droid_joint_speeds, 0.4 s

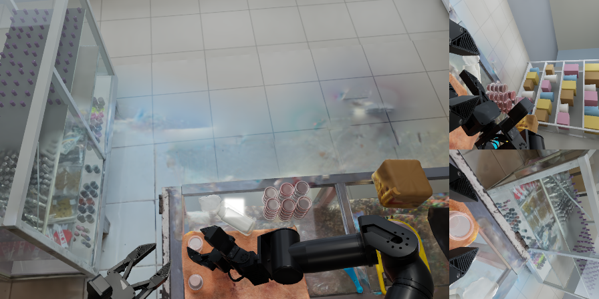R joints -87 -32 114 -121 -92 11 -37, 382 117 105, 44 63 -65, 82 -57 0, 61. L joints 126 54 82 -154 57 -22 -3, 298 194 278, 71 -64 -31, -67 -74 0, 55. Camera 75 42 1258, 48 0 -88, 1 -100 1

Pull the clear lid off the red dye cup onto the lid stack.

[-0.27, -0.25, -0.11, -0.37, -0.25, 0.14, -0.07, 0.40, 0.00, 0.00, 0.00, 0.00, 0.00, 0.00, 0.00, 0.46]
